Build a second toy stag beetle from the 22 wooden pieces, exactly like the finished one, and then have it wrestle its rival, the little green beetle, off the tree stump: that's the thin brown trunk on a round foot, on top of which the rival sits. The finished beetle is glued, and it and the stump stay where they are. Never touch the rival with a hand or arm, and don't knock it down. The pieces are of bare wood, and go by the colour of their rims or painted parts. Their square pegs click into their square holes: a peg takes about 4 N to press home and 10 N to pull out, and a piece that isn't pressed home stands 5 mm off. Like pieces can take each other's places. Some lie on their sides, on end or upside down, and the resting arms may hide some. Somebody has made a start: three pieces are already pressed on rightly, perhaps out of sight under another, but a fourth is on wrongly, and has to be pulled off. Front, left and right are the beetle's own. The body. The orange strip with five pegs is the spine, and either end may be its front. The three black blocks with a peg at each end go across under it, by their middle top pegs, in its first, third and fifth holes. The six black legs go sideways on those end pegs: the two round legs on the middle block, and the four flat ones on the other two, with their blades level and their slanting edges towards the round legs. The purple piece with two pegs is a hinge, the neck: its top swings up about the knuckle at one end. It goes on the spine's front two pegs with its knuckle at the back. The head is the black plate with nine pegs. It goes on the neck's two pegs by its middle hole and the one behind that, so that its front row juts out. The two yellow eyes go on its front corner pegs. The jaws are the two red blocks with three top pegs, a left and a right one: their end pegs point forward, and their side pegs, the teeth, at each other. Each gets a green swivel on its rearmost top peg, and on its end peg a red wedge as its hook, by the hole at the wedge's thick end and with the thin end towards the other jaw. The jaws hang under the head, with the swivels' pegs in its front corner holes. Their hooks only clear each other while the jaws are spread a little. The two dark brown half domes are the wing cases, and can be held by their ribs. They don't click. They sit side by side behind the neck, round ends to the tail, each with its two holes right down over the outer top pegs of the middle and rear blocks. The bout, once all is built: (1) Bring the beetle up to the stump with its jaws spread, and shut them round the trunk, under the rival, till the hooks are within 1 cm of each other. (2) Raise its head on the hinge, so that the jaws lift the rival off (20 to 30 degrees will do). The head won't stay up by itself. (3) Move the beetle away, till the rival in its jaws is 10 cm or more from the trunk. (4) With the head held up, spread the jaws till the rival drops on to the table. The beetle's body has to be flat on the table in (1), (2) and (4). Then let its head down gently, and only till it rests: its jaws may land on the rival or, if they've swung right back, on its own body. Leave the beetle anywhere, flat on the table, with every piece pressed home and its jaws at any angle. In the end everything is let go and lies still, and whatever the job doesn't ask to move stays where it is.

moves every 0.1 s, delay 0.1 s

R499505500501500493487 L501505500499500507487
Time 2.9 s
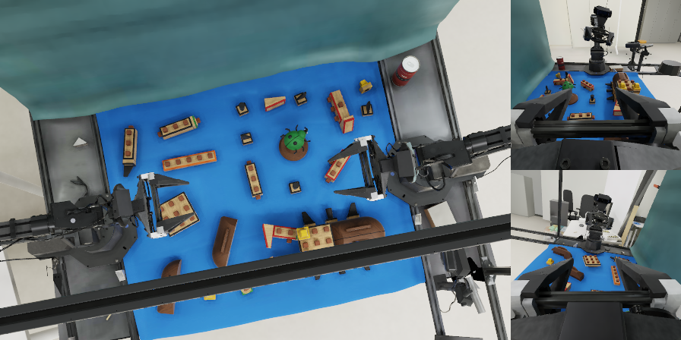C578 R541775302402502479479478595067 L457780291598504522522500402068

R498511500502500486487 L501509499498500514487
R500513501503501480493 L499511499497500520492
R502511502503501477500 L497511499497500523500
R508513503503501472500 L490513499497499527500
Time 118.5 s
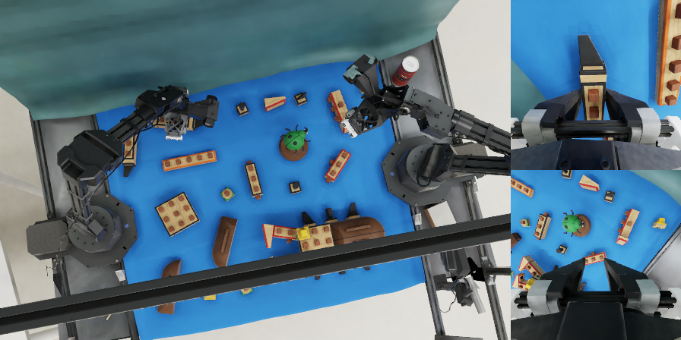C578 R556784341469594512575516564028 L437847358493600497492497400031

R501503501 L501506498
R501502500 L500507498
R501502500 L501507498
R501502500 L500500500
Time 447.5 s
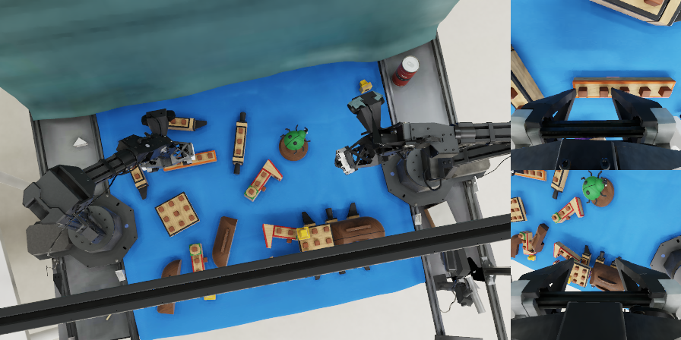C578 R552784314465594498586532540066 L434846325500600500598500521054

R499508500500500496500 L500500500500500500500
R499509500500500496500 L500500500
R499509500500499496500
R499508500500500496500
R499508500501500496500 L501500501500500500460
R499508500501500496500 L500500501500500500460
R499509501501500496500 L501500501501500500460
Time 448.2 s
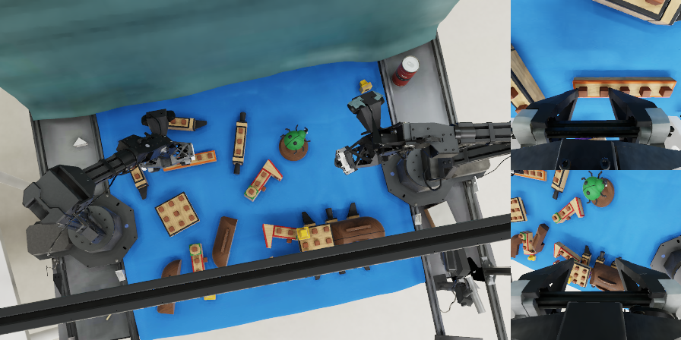C578 R552784314465594498586532540066 L434846325500600499598500521045

R499509499500500496500 L500500501500500500460
R499508499500499496500 L501500501500500499460
R499508499500500496500
R499508499500500496500
R499509499500500496500
R499509499500499496500
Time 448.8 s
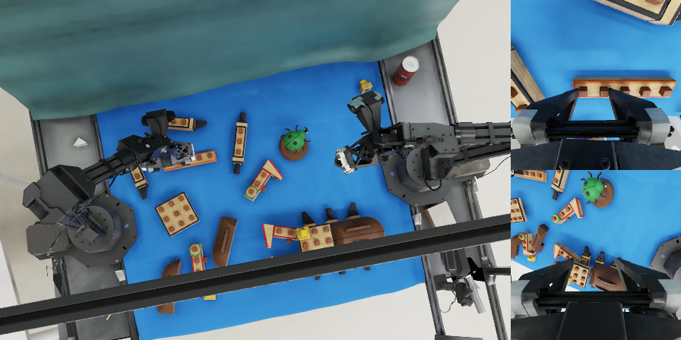C578 R552784314465594499586532540066 L434846325500600499598500521045

R499509499500500496500
R498508500500500497500
R499509499500500496500
R499508500500500496500
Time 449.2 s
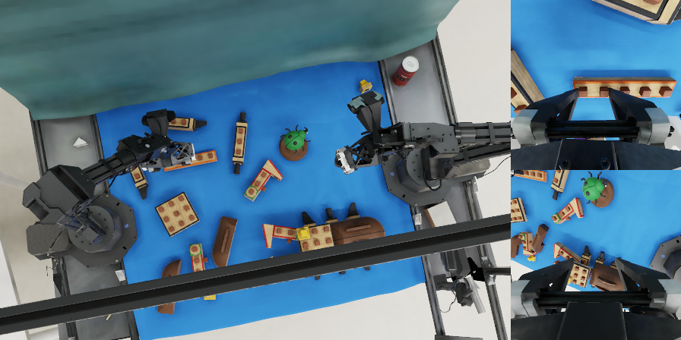C578 R552784314465594498586532539066 L435845325501600500598499521045

R498509499500500496500
R499509499500500496500
R499509499500499496500
R499509499500499496500
R499508499500499496500
R499508500500500496500
R499509499500499496500
R499508499500500496500
R499508500500500496500
R499508500500500496500
R499508500500500496500
R498508499500500496500
R499508499500499496500
R499509500500500496500
R498508499500499496500
R499509500500500496500
R498509499500499496500
R499508500500499496500 L500489501
R499509500501500496500 L501478501
R499508500500500496500 L506465503501501499490
R499508500500500496500 L511456505502502498490
R499509500500500496500 L531458515504507496490
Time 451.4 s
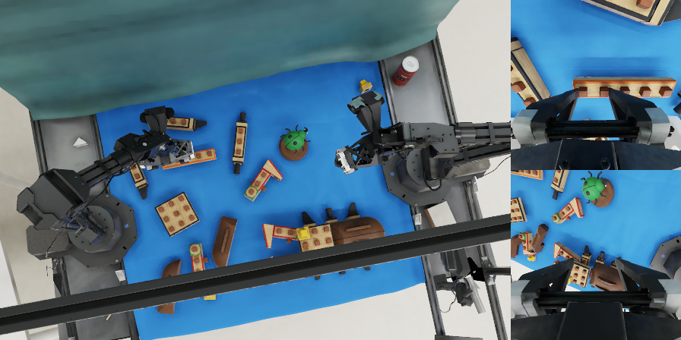C578 R552784314465594498586532539066 L435839326500600499598500521045

R499509500500500496500 L548463524506512495490
R499509499500499496500 L562469527508516494490
R499509500500500496500 L568474525508517494490
R499508499500499496500 L566478521508516494490
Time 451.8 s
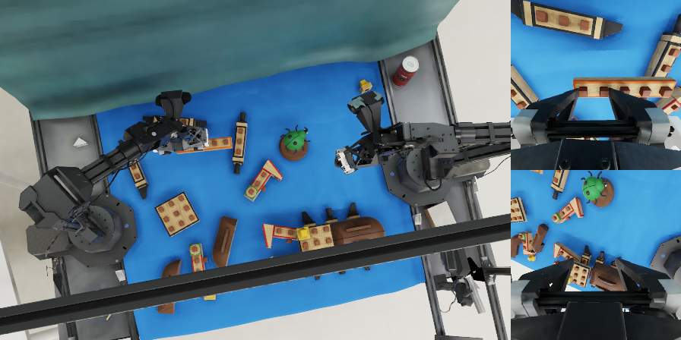C578 R552784314465594498586532539066 L449827335506600506599493508045

R499508500500499496500 L561483518507515494490
R498509499500500496500 L544501510505511495490
R498508500500500497500 L527518505503506497490
R499509500500500496500 L514524501502502498490
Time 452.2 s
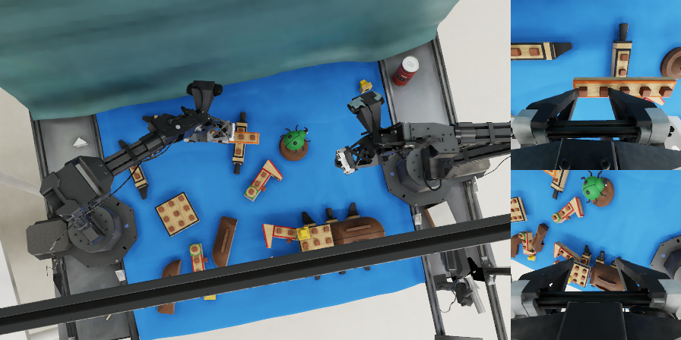C578 R552784314466594498586532540066 L466826341513598512599488492045

R499508500500500496500 L508523499
R499510500500500496500 L505514496
R499509500500500496500 L504506496
R499509500500500496500 L504501495
